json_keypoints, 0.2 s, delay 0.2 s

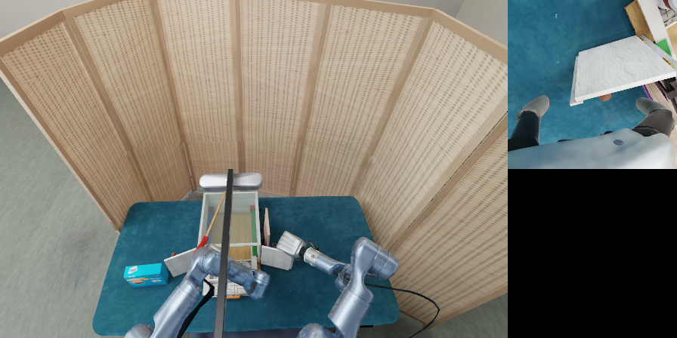R 387 -189 245, 23 -8 -97, 50 86 4, 94, tips 8 76 137, 1 157 143, -13 85 74, -31 81 76, -47 82 64. L 370 112 211, 23 -2 -97, 60 79 13, 66, tips -13 80 128, 0 136 149, 13 71 73, 29 75 69, 47 77 66. Camera -111 -37 1283, 69 -1 -73, 0 -100 1
{"right": {"points": [359.6, -179.0, 361.0, 358.8, -238.4, 242.1, 415.8, -139.9, 247.1], "thumb": [7.8, 76.0, 137.3], "index": [1.3, 157.2, 143.0], "middle": [-12.8, 85.2, 74.4], "ring": [-31.4, 81.3, 76.1], "little": [-47.4, 81.7, 64.2]}, "left": {"points": [343.0, 114.3, 328.0, 395.9, 146.2, 216.5, 344.8, 78.4, 205.8], "thumb": [-13.3, 80.3, 127.9], "index": [-0.3, 135.8, 149.5], "middle": [13.4, 70.8, 73.5], "ring": [29.5, 75.1, 68.9], "little": [47.3, 76.6, 66.0]}}

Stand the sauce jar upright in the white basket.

{"right": {"points": [360.5, -185.2, 362.7, 359.4, -248.6, 244.4, 419.1, -144.7, 249.0], "thumb": [7.7, 76.8, 136.9], "index": [1.3, 156.5, 143.2]}, "left": {"points": [346.5, 121.2, 288.0, 386.7, 137.1, 174.2, 364.2, 102.9, 169.0], "thumb": [-13.3, 80.2, 127.9], "index": [-0.3, 135.6, 149.5], "little": [47.4, 76.6, 66.2]}}
